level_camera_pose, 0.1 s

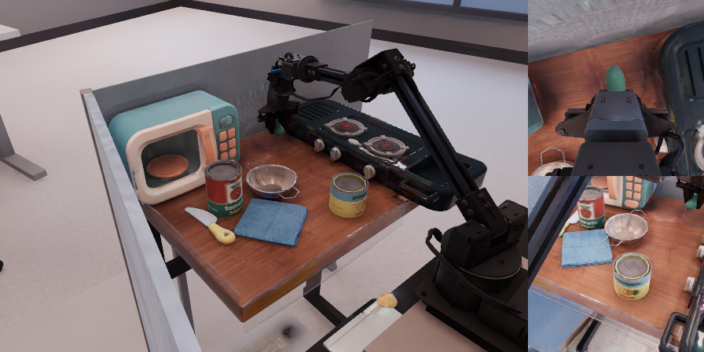R 23 429 849, -13 96 24, 89 1 45, 21. Camera 482, -1 55 83, 100 1 0
R506607462487596524589501545021

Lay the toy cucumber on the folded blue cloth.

R505607462488596524589500545000
